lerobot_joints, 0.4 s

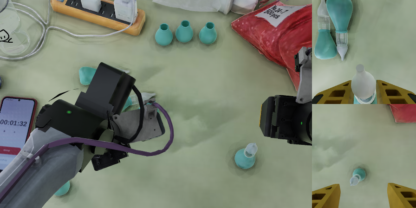R joints 3 70 69 -62 0 11, 283 -213 199, 44 3 -90, -11 -99 -9, 48. L joints -28 90 62 -45 -1 47, 297 77 88, 27 -12 -96, -93 -29 -22, 20. Camera 58 10 801, 39 -2 -92, -4 -100 0
{"right_j1.pos": 3.0, "right_j2.pos": 70.3, "right_j3.pos": 68.6, "right_j4.pos": -61.9, "right_j5.pos": -0.2, "right_j6.pos": 10.6, "right_grip.pos": 52, "left_j1.pos": -27.8, "left_j2.pos": 89.7, "left_j3.pos": 62.1, "left_j4.pos": -45.1, "left_j5.pos": -0.7, "left_j6.pos": 46.6, "left_grip.pos": 21}

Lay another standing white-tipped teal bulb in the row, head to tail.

{"right_j1.pos": -7.6, "right_j2.pos": 65.7, "right_j3.pos": 71.8, "right_j4.pos": -67.9, "right_j5.pos": -4.9, "right_j6.pos": -8.0, "right_grip.pos": 51, "left_j1.pos": -38.3, "left_j2.pos": 100.6, "left_j3.pos": 74.4, "left_j4.pos": -57.2, "left_j5.pos": -19.8, "left_j6.pos": 34.0, "left_grip.pos": 15}
